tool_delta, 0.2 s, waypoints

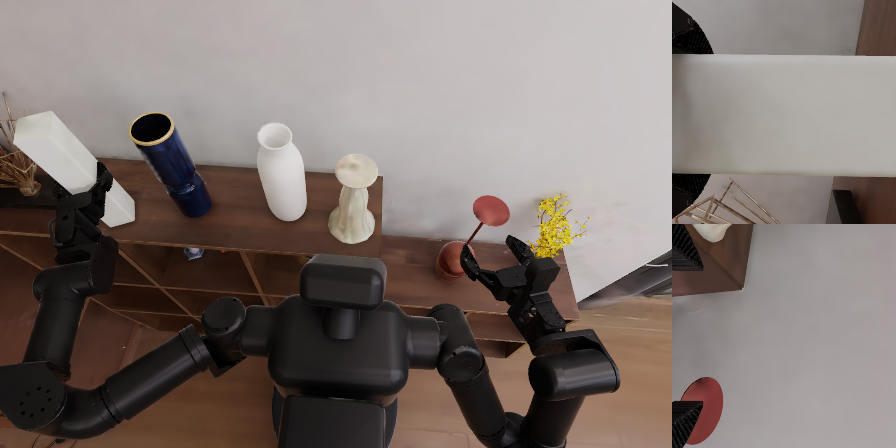R 365 802 415, -20 26 95, 98 1 21, 105. L -639 779 597, -31 9 95, -95 5 -31, 75. Camera 1358, 1 87 49, 100 -1 0

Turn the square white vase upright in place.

L485508480496497481459
